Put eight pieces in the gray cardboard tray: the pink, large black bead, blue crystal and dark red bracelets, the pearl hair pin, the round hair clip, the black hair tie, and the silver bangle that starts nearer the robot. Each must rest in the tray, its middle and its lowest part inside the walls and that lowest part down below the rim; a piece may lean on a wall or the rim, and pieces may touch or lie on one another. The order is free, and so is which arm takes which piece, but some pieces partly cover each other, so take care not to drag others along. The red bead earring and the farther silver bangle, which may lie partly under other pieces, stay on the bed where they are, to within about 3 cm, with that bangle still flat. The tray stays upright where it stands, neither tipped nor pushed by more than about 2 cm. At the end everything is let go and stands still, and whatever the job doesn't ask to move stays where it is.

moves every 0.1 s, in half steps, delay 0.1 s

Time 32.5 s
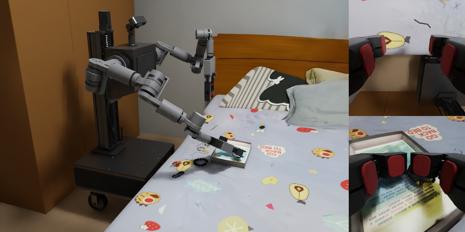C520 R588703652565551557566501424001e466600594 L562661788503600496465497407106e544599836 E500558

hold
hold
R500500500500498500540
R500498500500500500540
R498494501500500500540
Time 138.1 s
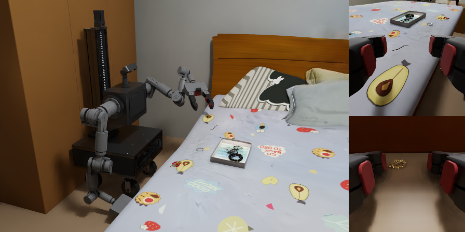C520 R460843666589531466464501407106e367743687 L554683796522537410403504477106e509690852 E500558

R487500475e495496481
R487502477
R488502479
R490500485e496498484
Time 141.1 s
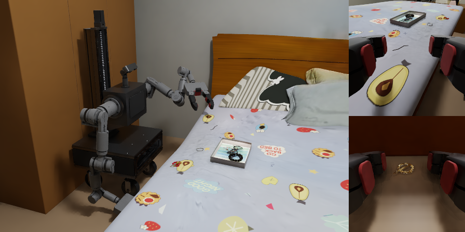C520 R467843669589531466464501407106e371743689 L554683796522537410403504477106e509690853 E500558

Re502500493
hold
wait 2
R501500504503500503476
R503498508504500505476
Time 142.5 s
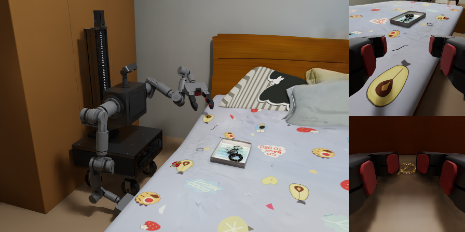C520 R468844670588533466463501407021e371743687 L554683796522537410403504478106e509690852 E500558

R500500500500500500489 B500500500
R500500500500500500491
R497506499500500500494
R498504501500500500494
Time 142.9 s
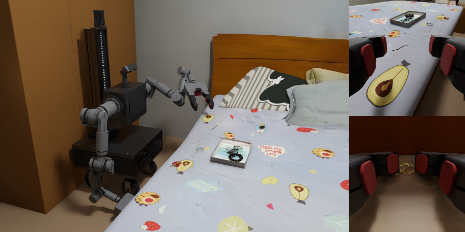C520 R468844671588532466464501407014e371743687 L554683796522537410403504478106e509690852 E500558

Re499500496
hold
hold
hold
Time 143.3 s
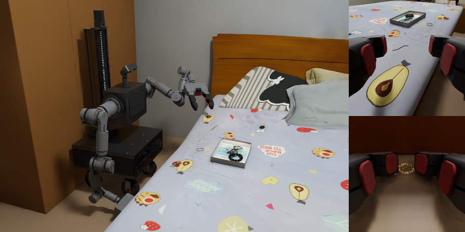C520 R468844670588532466464501407014e371743688 L554683796522537410403504478106e509690852 E500558

R499498498
R499496498
R497494499
R498490501
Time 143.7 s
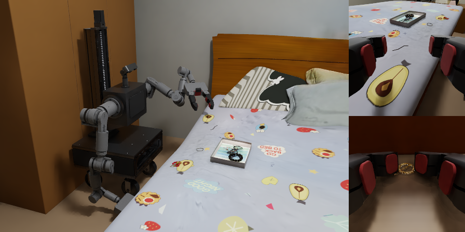C520 R467844670588533466464501407014e370742686 L554683796522537410403504478106e509690852 E500558

R498486501
R498484501
R497482499
R497482499
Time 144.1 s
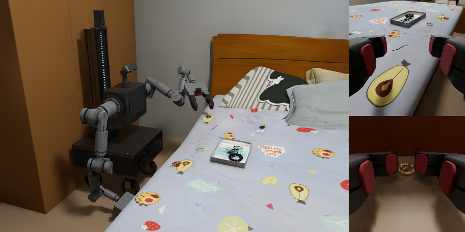C520 R466841671588533466464502407014e368742682 L554683796522537410403504478106e509690852 E500558

R499486498
R500488500
R500492500
hold
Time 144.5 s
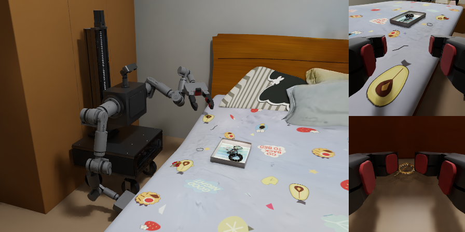C520 R466839671588533466464501407014e367741678 L554683796522537410403504478106e509690852 E500558

hold
hold
R497490499500498500496
R496482500
R491468499501494502496
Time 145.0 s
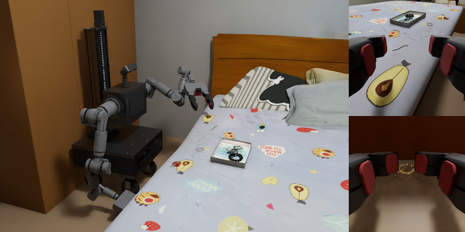C520 R466837671588533467465501407014e366739674 L554683796522537410403504478106e509690852 E500558

R487456500501492502496
R482442496499490503496
R478436498499488503496
R476424498499486503496
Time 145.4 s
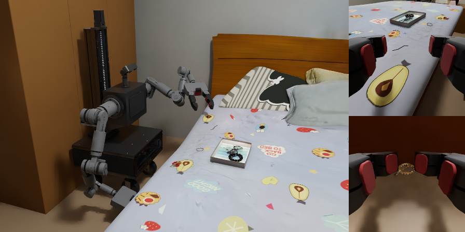C520 R462826672590535474472501404014e364731660 L554683796522537410403504478106e509690852 E500558

R476416498501484502496
R478406498501478502496
R480400499499476503496
R482392498499472503496
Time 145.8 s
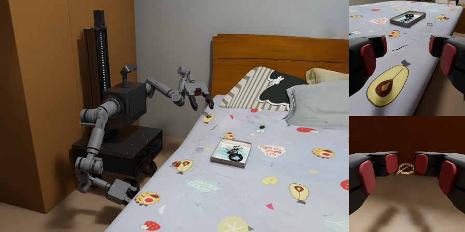C520 R458807672592537487486501401014e362714641 L554683796522537410403504478106e509690852 E500558

R485386499499468503496
R486378497499464503496
R489370498499460503496
R492364496496458501496
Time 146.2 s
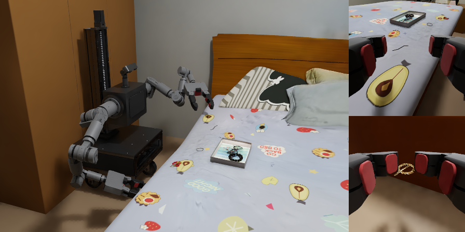C520 R455782673592538512512502401014e357683628 L554683796522537410403504478106e509690852 E500558

R495368504497460499496
R495420493496476500496
R493416488494476502496
R494376496497468503497
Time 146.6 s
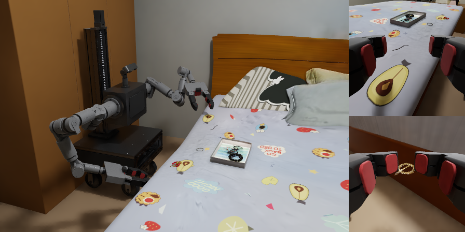C520 R455761674587538532533503406013e339651633 L554683797523537410403504477106e509690853 E500558

R495346491492464503497e433402578
R486350492491466505497e464410564
R490354497495476504497
R498352501496484501497
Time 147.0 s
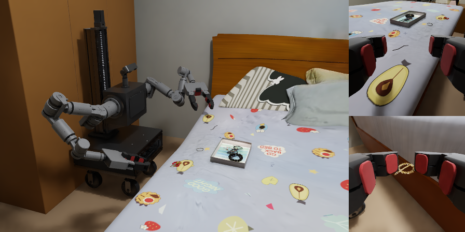C520 R455727673578540549552501415013e328635646 L554683796523537410403504477106e509690853 E500558

R507348502498490501497
R511346502
R539352496498502501497
R564362494498506501497
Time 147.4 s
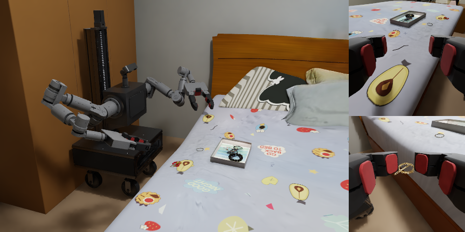C520 R458695673576540551555501417013e327624655 L554683796522537410403504478106e509690852 E500558

R598392487498510501497
R622418483499514503497
R639454478497516503497
R645478478497516503497
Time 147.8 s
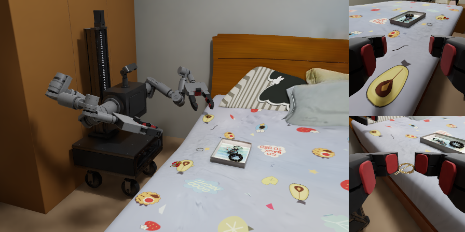C520 R482677671580542543547501412013e337615655 L554683796522537410403504478106e509690852 E500558

R645496476500518504497
R644502478500518504497
R642508479500516504497
R638512481498516505497
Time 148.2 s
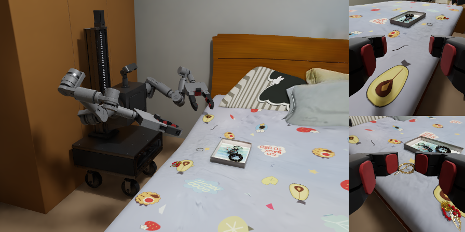C520 R512676666583544533536502407013e358607652 L554683796522537410403504478106e509690852 E500558

R632516483498516505497
R627516487498516505497
R622520489500514504497
R618520490500514504497
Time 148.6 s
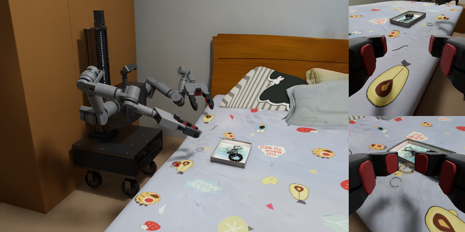C520 R539679662585547523525502403013e383602656 L554683796522537410403504478106e509690852 E500558

R610522491498514507497e618496554
R604522493498512507497e612504561
R596522494498512505497
R588522495500512504497
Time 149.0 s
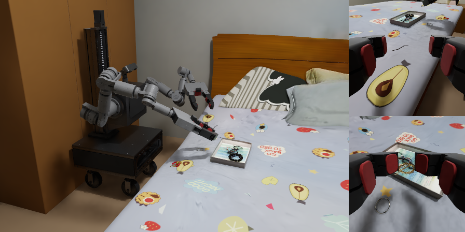C520 R561682660585551514515502401013e405603666 L554683796522537410403504478106e509690852 E500558

R580518496500510504497
R573516494498508505497
R559516497498506505497
R551516498500506504497
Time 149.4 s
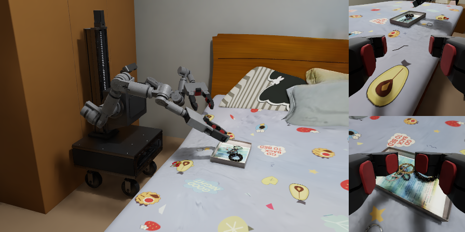C520 R577684658584553508508502400013e420608674 L554683796522537410403504478106e509690852 E500558

R538512499
R525510499498502501497
R513506500
R504502500
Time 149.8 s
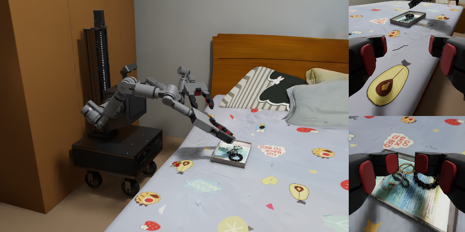C520 R583686658584554506506501400013e427613677 L554683796522537410403504477106e509690853 E500558

hold
hold
hold
R501508502
R501518504
